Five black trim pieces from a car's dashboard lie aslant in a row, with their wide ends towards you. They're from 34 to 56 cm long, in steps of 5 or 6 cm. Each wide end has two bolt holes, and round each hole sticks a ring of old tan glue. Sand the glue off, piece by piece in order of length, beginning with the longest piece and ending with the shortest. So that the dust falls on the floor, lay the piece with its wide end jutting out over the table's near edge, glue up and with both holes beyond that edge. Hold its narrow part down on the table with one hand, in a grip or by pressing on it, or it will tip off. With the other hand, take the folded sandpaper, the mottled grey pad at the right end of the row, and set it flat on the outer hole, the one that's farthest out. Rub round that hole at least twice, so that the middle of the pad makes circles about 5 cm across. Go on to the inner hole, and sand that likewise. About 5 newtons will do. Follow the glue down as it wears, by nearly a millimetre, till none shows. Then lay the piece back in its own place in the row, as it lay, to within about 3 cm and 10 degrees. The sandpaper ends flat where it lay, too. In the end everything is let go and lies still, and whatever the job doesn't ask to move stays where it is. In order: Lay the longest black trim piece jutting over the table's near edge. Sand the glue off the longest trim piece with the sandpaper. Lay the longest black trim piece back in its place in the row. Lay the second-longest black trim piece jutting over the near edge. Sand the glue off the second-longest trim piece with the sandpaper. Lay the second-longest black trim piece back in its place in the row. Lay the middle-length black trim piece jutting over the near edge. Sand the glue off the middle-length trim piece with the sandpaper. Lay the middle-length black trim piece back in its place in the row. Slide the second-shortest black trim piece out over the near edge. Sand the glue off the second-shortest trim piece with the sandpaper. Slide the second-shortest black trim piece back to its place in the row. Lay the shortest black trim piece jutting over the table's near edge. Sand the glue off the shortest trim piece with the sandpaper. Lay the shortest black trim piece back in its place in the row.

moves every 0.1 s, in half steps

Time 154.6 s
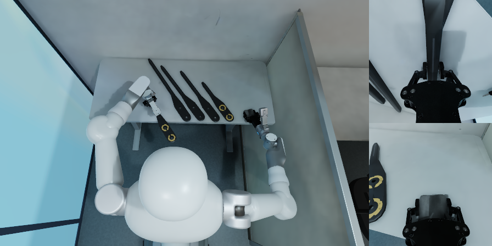C568 R610797394481542589598500521058e613744260 L453798405504599513416510446024e423707327

R500502498500500500483 L502502500500500500488
R500502498500500500483 L502502500500500500488
L500502498
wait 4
R500480500 L502498496
R500460500 L502492492
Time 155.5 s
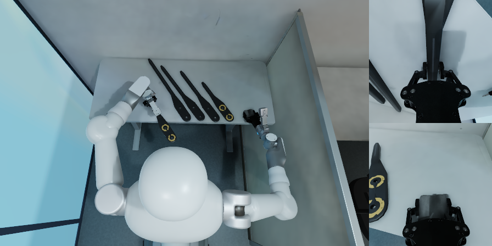C568 R609796393480543588598500522058e614744259 L453798405504599513416510446024e422707326

R490444498 L505492476
R476446493502498500490 L506494466
R437468477502490500490 L503498474
R412486466502486500490 L499502486
